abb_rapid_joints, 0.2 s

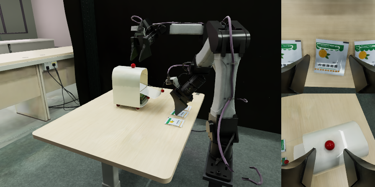R joints 23 122 123 -37 -48 -27, 457 11 259, 20 90 -39, 97 -23 -2, 55. L joints -64 99 57 -31 -34 -59, 209 40 29, 61 2 -79, 1 -100 -2, 80. Camera 23 883 419, 40 -85 -34, -91 -42 0
T_ROB_R: MoveAbsJ [23.1,121.7,122.8,-36.9,-48.4,-27.5], vmax, fine, tool0;
T_ROB_R: g_MoveTo 54.5;
T_ROB_L: MoveAbsJ [-64.4,98.8,57.0,-30.8,-34.3,-58.9], vmax, fine, tool0;
T_ROB_L: g_MoveTo 79.5;

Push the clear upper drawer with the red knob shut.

T_ROB_L: MoveAbsJ [-64.4,99.0,54.1,-26.2,-34.1,-58.8], vmax, fine, tool0;
T_ROB_L: g_MoveTo 79.2;
